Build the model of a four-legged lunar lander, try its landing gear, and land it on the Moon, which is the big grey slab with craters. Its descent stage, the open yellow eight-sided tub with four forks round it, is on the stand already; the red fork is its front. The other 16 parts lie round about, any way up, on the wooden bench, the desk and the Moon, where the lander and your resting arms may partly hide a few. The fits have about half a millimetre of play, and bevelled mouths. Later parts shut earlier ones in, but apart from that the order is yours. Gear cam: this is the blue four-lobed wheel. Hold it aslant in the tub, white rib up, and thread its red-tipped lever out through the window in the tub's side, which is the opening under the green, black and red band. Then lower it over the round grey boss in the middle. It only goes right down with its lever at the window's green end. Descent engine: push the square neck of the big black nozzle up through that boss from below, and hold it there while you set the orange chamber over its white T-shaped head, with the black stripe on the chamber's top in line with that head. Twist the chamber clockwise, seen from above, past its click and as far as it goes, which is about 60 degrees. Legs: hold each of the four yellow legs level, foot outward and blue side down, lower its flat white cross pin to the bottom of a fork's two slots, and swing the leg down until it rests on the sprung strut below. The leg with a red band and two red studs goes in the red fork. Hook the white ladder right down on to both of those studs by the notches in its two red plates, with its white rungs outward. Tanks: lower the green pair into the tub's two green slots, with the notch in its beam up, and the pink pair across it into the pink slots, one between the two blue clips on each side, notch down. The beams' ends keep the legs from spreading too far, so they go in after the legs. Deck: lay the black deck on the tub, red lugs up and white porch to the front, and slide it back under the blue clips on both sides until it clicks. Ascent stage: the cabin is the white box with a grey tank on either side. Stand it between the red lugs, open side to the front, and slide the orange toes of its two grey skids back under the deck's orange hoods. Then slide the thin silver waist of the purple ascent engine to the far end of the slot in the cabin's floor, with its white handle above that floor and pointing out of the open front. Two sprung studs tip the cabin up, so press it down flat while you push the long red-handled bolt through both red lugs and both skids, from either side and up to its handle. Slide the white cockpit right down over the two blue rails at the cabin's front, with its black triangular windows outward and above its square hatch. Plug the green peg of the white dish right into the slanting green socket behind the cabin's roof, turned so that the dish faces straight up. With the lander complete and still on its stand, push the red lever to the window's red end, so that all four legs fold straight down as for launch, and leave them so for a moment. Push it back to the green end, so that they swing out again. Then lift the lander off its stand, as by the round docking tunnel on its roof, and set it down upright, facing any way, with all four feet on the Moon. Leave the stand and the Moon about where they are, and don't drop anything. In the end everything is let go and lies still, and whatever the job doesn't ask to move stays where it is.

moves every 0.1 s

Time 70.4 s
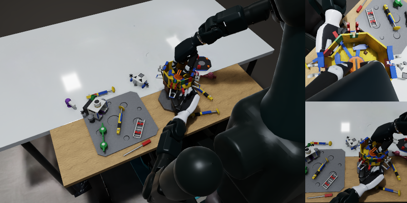C551 R528683433477590463410495544012e604604427 L529701433476491597594523525042e505698320

R502503499 L501498501
R502503500 L501498501
R502503500 L500498501
R501502500 L501498501
R501502500 L501498501
R501502499 L500498501
R502502499
R500500499499503500494
R499498500500506501494
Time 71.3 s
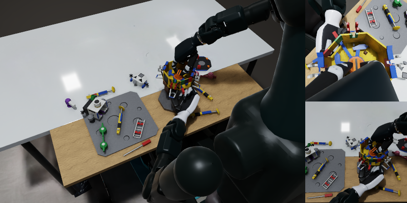C551 R528683433476590463411495546012e604604427 L529701433476491597594523525042e505698320

R499498500500510501494 L501498500
R499498500500512500494
R499499500500514500494
R500500499500515500494
